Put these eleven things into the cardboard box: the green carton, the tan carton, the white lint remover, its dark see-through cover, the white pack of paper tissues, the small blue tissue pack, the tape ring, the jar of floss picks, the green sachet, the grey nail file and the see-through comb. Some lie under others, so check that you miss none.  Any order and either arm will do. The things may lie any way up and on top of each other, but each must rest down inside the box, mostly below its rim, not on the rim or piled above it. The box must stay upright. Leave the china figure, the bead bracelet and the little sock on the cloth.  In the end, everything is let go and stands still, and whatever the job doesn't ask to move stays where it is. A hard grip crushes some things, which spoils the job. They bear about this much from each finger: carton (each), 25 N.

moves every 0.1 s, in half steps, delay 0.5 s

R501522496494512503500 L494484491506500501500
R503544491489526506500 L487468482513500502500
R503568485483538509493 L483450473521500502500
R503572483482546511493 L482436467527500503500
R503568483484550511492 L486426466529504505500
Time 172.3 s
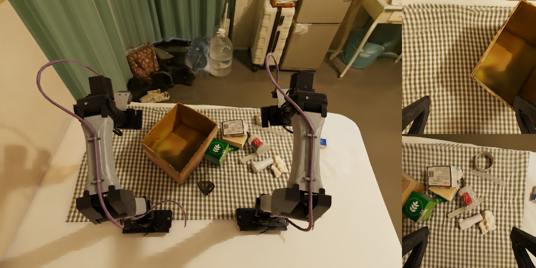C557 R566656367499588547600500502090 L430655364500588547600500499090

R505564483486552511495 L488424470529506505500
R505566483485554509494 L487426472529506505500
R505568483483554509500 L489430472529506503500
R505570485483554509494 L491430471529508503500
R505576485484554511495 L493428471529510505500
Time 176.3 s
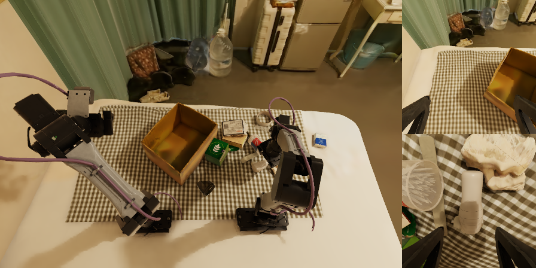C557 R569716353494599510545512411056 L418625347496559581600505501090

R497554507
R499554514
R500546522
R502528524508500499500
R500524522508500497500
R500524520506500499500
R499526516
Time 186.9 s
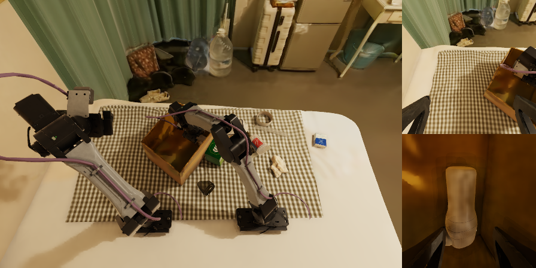C557 R491715396523593529553464576051 L418625347496559581600505502090

R509440415488506510504
R506456408486508515500
R507472401485508517505
R506482399485508517500
R503484402485510519500
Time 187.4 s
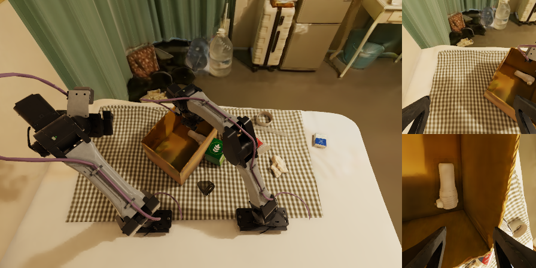C557 R493690391521593531554463576051 L418625347496559581600505502090

R499484405487510519500
R499484407487510521505
R499484405487510519505
R501486404485510519505
R499486407485510519500
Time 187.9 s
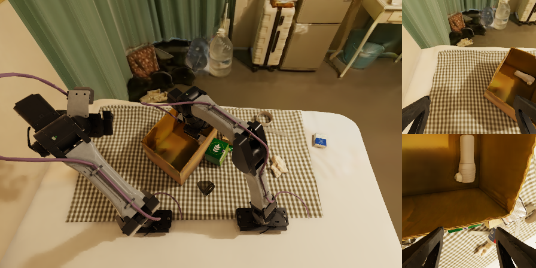C557 R497687374518596522557472577056 L418625347496559581600505502090

R501490404483512519500
R503492404483512519500
R503504406483512517505
R502514408485510517505
R498534423487510517506
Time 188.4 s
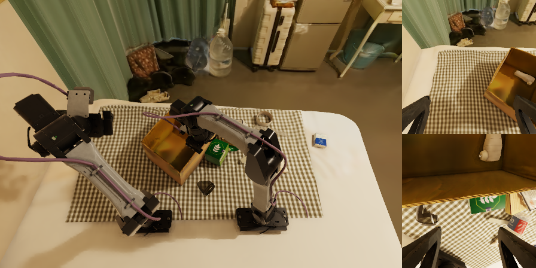C557 R499686357513598513561481577063 L418625347496559581600505502090

R493546436491510518500
R485558452493510519506
R481562461495508519500
R474538478500506520500
R471534485500506520500
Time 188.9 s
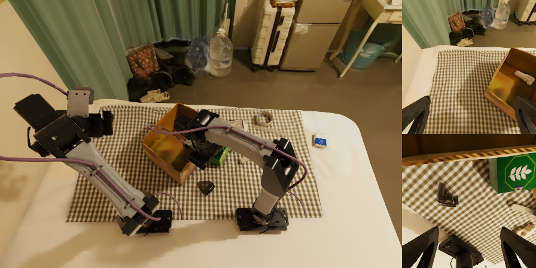C557 R504690340510599504564491576068 L418625347496559581600505502090

R470530489502506520500
R477536484499506518500
R477522486499504516500
R474516492501504516500
R473512495501504516500
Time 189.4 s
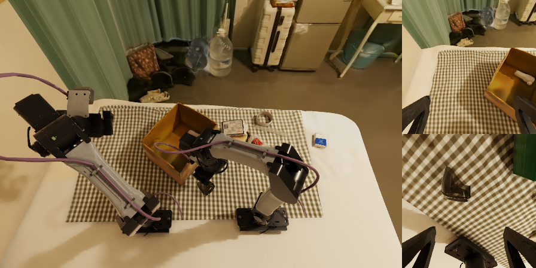C557 R506702333509600500566494575074 L418625347496559581600505502090

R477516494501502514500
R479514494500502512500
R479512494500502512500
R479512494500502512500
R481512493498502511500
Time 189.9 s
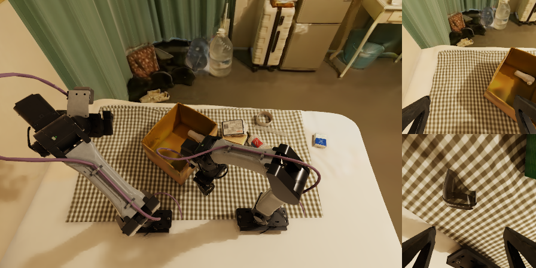C557 R506709331506600500567496574074 L418625347496559581600505502090

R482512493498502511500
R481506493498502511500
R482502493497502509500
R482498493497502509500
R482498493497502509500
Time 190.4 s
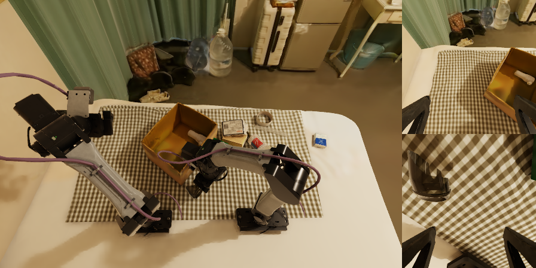C557 R506713331505600500567496574074 L418625347496559581600505502090

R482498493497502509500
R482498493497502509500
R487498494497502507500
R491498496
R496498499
